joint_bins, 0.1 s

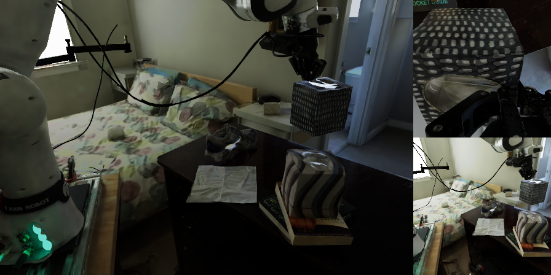R joints 34 29 -29 -92 17 134 -6, 744 123 307, 29 4 -95, -11 99 1, 10. Camera 267 -551 525, 20 88 -44, 97 -25 -6

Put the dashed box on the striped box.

128 124 126 124 125 127 133 0
